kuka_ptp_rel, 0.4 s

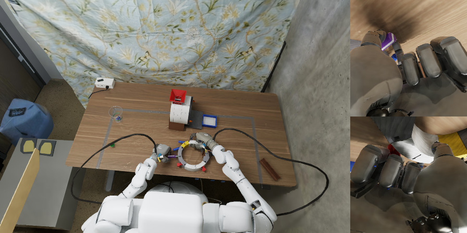R joints -55 -44 -27 -107 -26 -6 17, 517 -82 35, -1 50 -87, -100 -5 -2, 21, tips -34 -157 232, -32 -188 233, -9 -152 134, 12 -153 130, 32 -157 124. L joints 73 33 29 -128 66 22 -25, 415 57 20, 5 -18 -98, 100 4 5, 15, tips -50 156 225, -51 181 226, -23 155 127, -2 156 126, 18 164 119. Camera -106 5 1329, 54 2 -84, 6 -100 1

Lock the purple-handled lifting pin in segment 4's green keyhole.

R: GRIP(0.0)
L: PTP_REL {A1 0.95, A2 -0.60, A3 0.50, A4 -0.16, A5 1.40, A6 1.20, A7 1.27}
L: GRIP(0.0)
